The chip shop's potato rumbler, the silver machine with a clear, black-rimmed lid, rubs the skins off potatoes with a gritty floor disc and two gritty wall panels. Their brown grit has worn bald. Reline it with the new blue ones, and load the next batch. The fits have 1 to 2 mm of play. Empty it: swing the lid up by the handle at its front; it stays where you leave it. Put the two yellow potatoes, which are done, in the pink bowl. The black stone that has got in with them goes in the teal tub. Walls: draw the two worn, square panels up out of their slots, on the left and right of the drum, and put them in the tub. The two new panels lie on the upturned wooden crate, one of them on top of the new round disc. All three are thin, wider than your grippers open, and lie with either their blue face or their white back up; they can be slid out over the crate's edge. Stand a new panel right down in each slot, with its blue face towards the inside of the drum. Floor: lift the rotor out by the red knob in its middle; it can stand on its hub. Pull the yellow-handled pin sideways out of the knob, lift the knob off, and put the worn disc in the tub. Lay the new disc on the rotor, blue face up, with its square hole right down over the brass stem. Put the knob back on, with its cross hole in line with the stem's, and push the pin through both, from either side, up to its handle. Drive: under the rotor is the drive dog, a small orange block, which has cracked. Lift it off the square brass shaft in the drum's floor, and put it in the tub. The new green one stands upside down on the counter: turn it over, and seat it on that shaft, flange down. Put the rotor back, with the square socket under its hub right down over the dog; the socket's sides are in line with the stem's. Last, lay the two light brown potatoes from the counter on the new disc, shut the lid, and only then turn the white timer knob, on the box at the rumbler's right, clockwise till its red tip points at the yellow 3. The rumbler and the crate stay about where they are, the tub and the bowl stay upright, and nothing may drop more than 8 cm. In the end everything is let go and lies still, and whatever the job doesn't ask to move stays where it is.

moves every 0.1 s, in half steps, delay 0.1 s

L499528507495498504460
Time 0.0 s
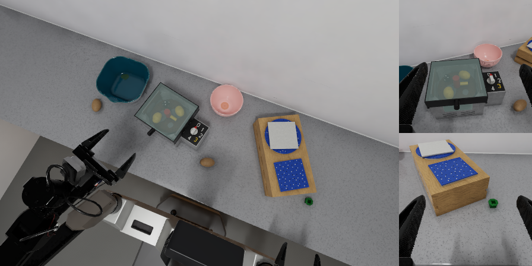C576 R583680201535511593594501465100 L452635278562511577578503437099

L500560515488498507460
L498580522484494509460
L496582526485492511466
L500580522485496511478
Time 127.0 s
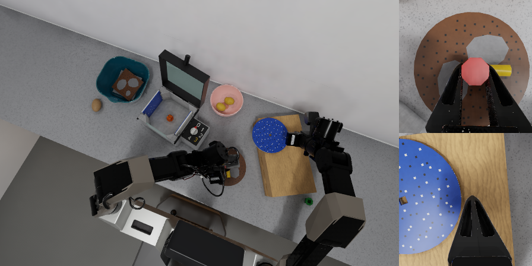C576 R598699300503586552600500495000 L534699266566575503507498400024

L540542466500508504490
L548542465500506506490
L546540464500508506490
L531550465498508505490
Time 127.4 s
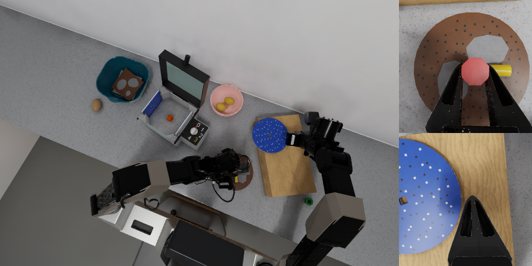C576 R598699300503586552600500495000 L542705261564577501503500400024

L520556474498504505490
L513558484
L506556489
L500538489
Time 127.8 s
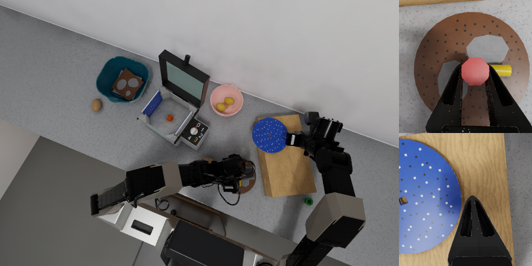C576 R598699300503586552600500495000 L545714259563577501501500400024

L496520491
L497508493499502503517
L497506493499502503517
L497508493499500503513
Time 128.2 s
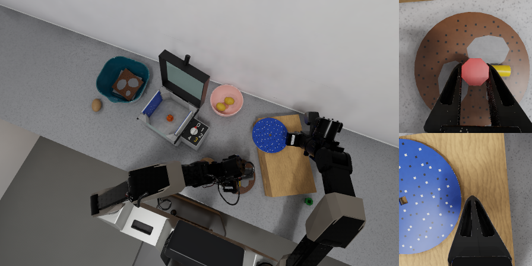C576 R598699300503586552600500495000 L545714259564577501501500400038

L492518490498500505500
L492518490498502505500
L493516494
L497510497
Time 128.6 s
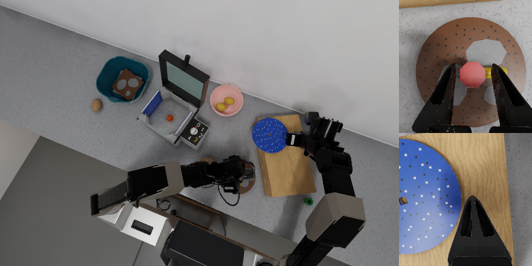C576 R598699300503586552600500495000 L545714259564577500501500400039

L488476498
L480442498
L481422501
L491410504501498493500
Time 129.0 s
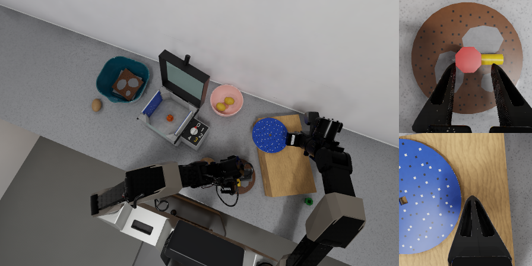C576 R598699300503586552600500495000 L541710258561579499500499400039

L495442504
L501472502
L501490502
hold
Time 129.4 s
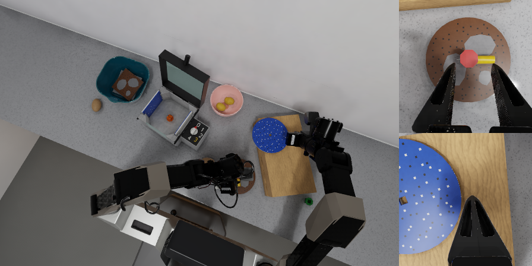C576 R598699300503586552600500495000 L541702258563577500501499400039

hold
R482502484502500499540 L476498521500492500493
R465502469504498500540 L453496539500482500493
R467502473502498499528 L460496534501484502495
R468500476500498500509 L460484540502482499500
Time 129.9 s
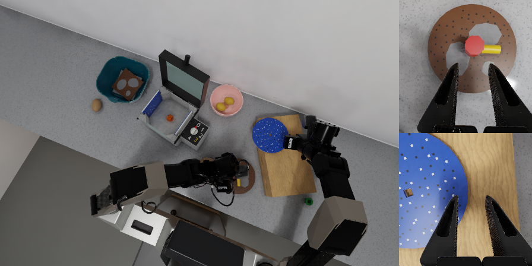C576 R594700296503585553600500496038 L535704261561579504508499400032

R468504474502500499500 L451488549500478500500
R459506465 L439490556501474502500
R455504465503498501500 L439484560501472502500
R454504463 L440478558501474502500
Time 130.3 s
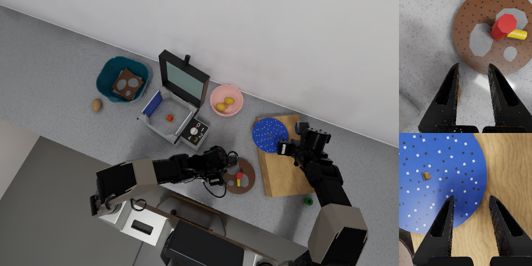C576 R587700291502584555600500496039 L525702270558580513523499403032

R455506460502498499500 L440476558501474502500
R455504460504498498500 L437476557501474502500
R455504460503498501500 L436474555501476502500
R455506460503496501500 L435474553501476502500
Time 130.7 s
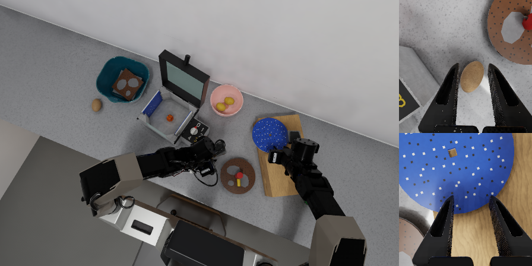C576 R579701283502583556600500496039 L514699279554582522538499408032

R456506462 L436474555501476502500
R455506460502498499500 L435474553500476504500
R456504462504498500500 L435476553499476503500
R472502475 L459482537500484500500
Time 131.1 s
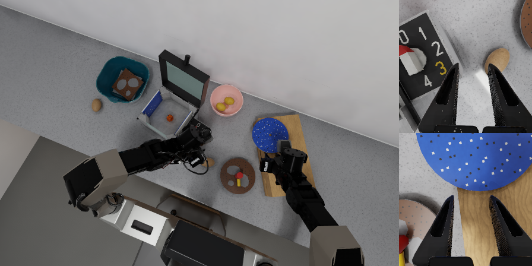C576 R571702277501581558600500498039 L503695288547583528552500414032

R472504475 L460482538502486499500
R466504471502500499500 L449484543499484503500
R455504460504496498500 L435484553499480503500
R472502475 L457486537500486500500
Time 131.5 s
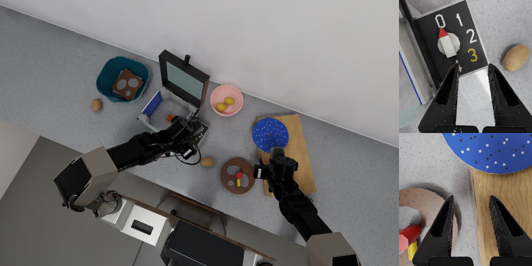C576 R565703271501580560600500498039 L494693295543584532560500420032

R472504475 L457486537501486502500
R466502471503500501500 L449490543499484503500
R455504460503496501500 L438488554501480502500
R472502475 L458490539500486500500
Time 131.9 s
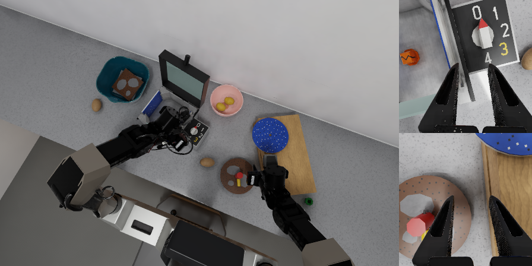C576 R559703266501579561600500499039 L485692302538585535568500427032

R469504472503498501500 L458500539500486500500
R461504464504500500500 L449508545499484503500
R459506463 L449510543497484503500
R465504469502496499500 L458522539497486503500
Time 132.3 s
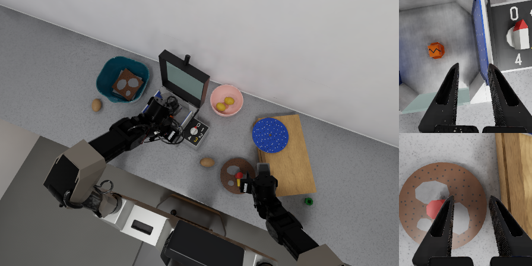C576 R552704260500578562600500500039 L477691309535586538575500433032

R472502475 L466532534497486503500
R475502476503498501500 L471536529497486503500
R482502482 L475532523497490503500
R486502486 L481522517499492503500
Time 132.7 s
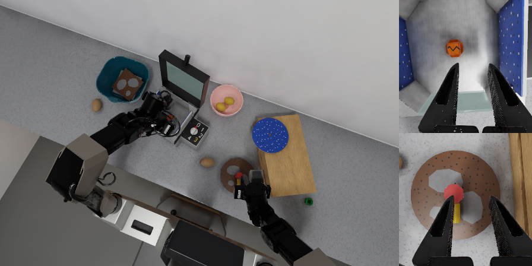C576 R548705256499577563600500500039 L472696314530587539579500439032

R489500489502498499500 L484520513499494503500
R489500489 L488518512498494501500
R489502489 L488518512498494501500
R490502491 L489516509
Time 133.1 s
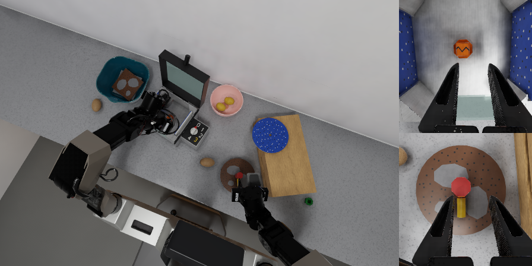C576 R546705254499577564600500501039 L470699316528587540581500442032

R490502491 L489516509498494501500
R490500491 L489516511498494501500
R492500490502500499500 L490514508
R495502493 L493510505
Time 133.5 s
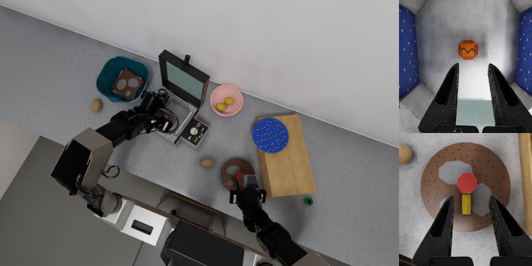C576 R544705253499577564600500501039 L469702318527588540583500444032

R498502496 L495504504
L497502503
L497502503
L497500503
hold
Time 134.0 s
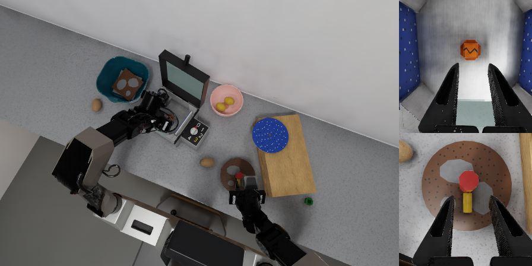C576 R544705252499576565600500501039 L469702318527588540583500444032

hold
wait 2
R496516506501498502500
R494534516
R498544520
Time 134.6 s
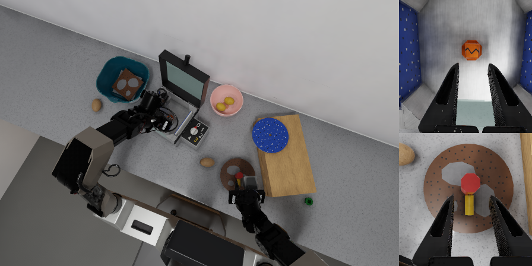C576 R543707254498575566600501501039 L468702318526588540583500444032

R502542525
R501534528
R500532526
R501518517
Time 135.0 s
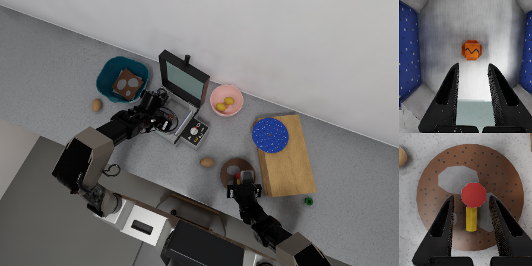C576 R543714258498576565600501502039 L468702318527588540583500444032

R500508506
R500500504500498500460
R499498503500498500460
R501498502500500500476
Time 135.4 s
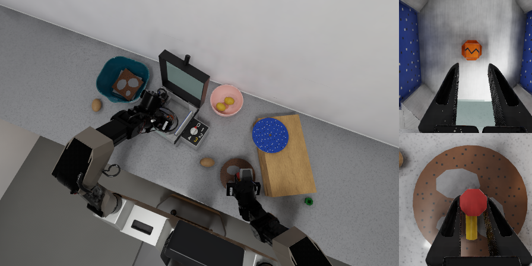C576 R543715259499576565600500502024 L468702318527588540583500444032

R499498503500500500476
R499500503500500500477
hold
R501476502
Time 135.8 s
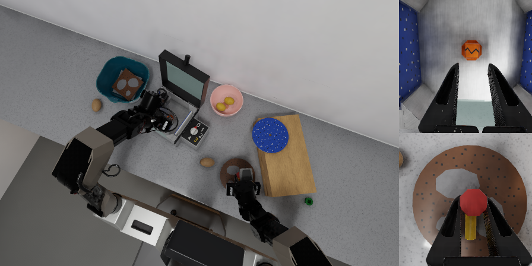C576 R543716259499576564600500502024 L468702318527588540583500444032

R501452502
R500442504
R495434513508500503490
R495452515509502505490
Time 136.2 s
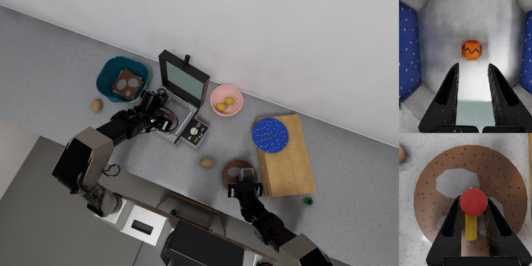C576 R544709258499579562600499503024 L468702318527588540583500444032

R496472510508502503490
R497486508
R497488508
R499488507
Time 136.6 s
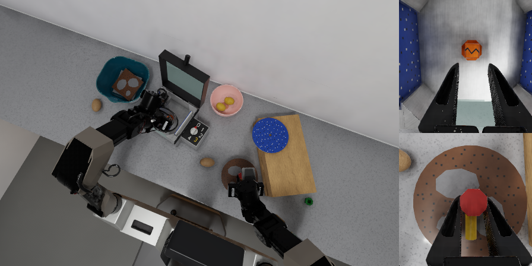C576 R544707258499578563600500503024 L468702318527588540583500444032

R499488507
R499488507
R498492505
R499496503
R499496503
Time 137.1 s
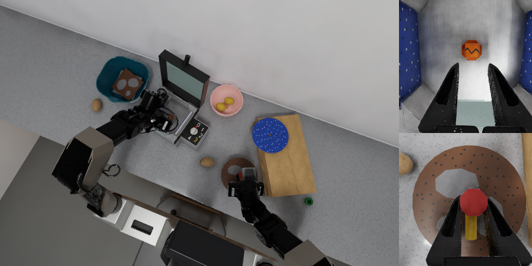C576 R544706259498577564600500502024 L468702318527588540583500444032

hold
hold
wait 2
R509466496500502500490
R516434491500506500490
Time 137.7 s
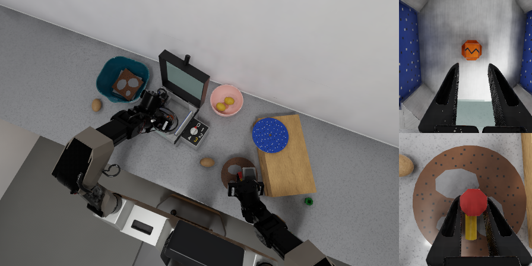C576 R544705258499578563600500502024 L468702318527588540583500444032

R534412492505508502490
R546414496506508504490
R564442493503510501490
R571462494500510500490
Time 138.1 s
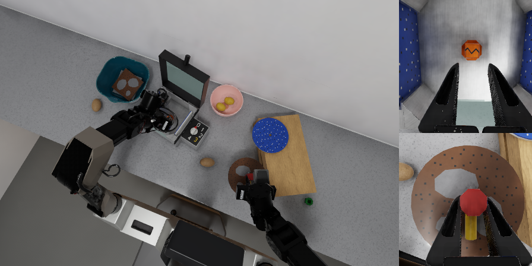C576 R552689257501576565600501496024 L468702318527588540583500444032

R575474493498510501490
R548484495500506500490
R549490497502506499490
R559494497500506500490
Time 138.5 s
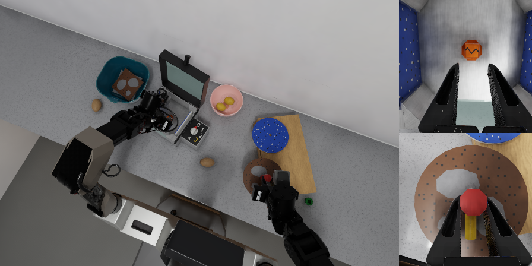C576 R563686256504576565600502492024 L468702318527588540583500444032

R578492495499510498490
R557496496499508498490
R555502497498506501490
R564506497498504501490
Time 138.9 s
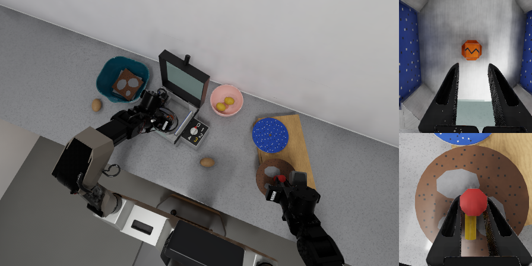C576 R574685255506576565599502489024 L468702318527588540583500444032

R558504498499508498490
R537516500500506500490
R522528502
R516546498
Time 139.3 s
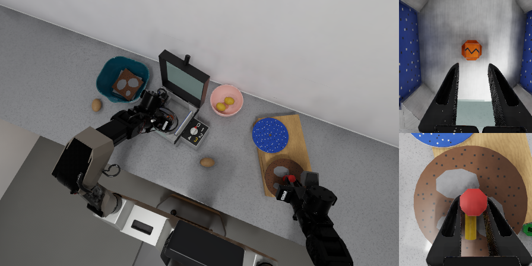C576 R583687256509575565599501485024 L468702318527588540583500444032

R508554494
R498536496
R497518497
R500504500500500500517
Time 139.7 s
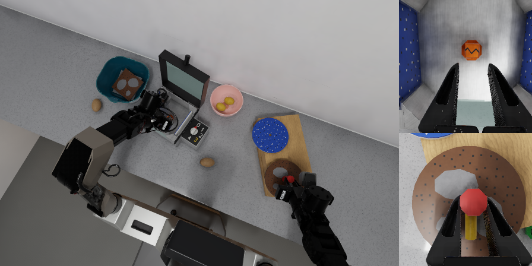C576 R584693255510576564599501484024 L468702318527588540583500444032

R500504500500500500517
R497506499498500501513
R496518491492498501500
R498516490494500500500
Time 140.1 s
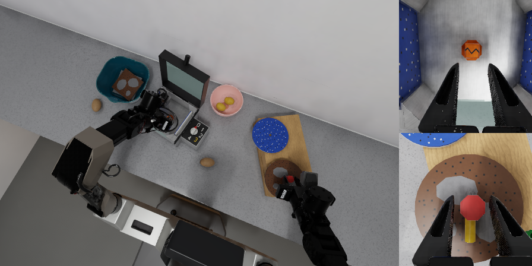C576 R584691256510574566599501484039 L468702318527588540583500444032

R500510494
R498506496
R498474490
R496442480
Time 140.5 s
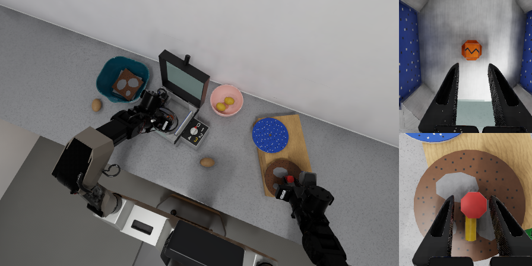C576 R584693254510577563599501484039 L468702318527588540583500444032

R498420486
R499424487
R499458492
R500482500
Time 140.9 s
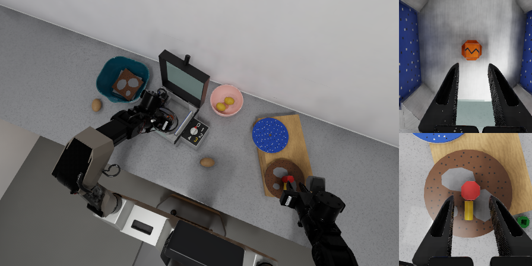C576 R584680251510576565599501484039 L468702318527588540583500444032

hold
hold
hold
hold
R498512486500500500489
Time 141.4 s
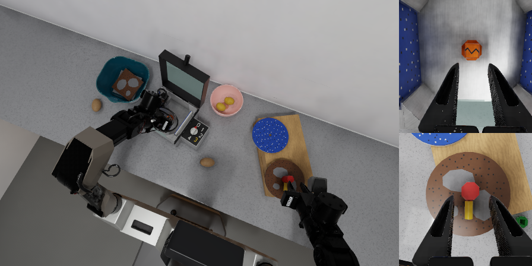C576 R584679251510575565599501484039 L468702318527588540583500444032

R496524476500500500489
R497528471500500500493
R497522477
R497518482
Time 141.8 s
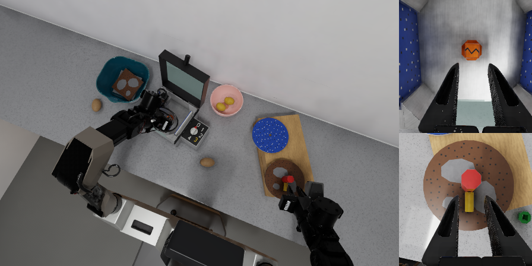C576 R583684247510576565599501484028 L468702318527588540583500444032

R498516486
R500514489
R498512490503502501500
R498512490
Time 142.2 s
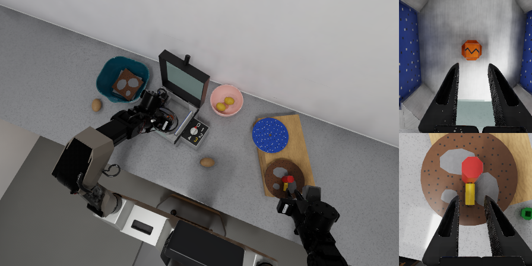C576 R582687245510575565599501483028 L468702318527588540583500444032

R500512489
R501508493
R500504496
hold
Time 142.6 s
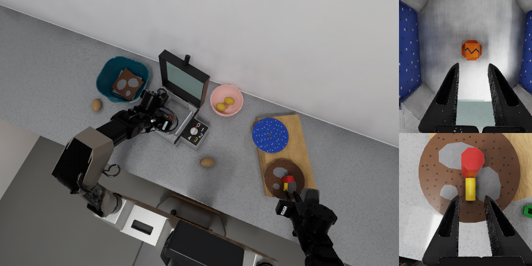C576 R582688244510575565599501483028 L468702318527588540583500444032

hold
hold
hold
hold
hold
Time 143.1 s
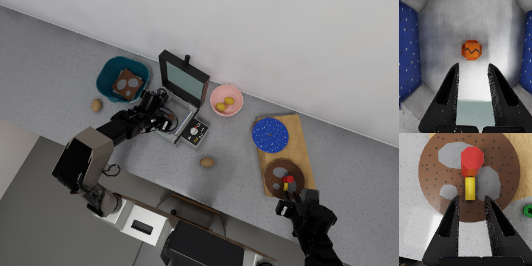C576 R582689244510575565599501483028 L468702318527588540583500444032

hold
R499520509
R501540519
R503552523
R503552523
R502530514
